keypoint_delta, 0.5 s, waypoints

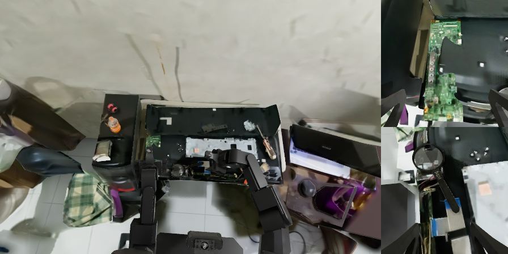R 96 1176 410, -63 77 12, 16 -2 99, 62. L -181 1167 416, -7 76 64, 100 5 6, 99. Camera 1254, 1 89 46, 100 -1 0

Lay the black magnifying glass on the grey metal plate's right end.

R436490539549517454496520444 L503488521491520476500517474
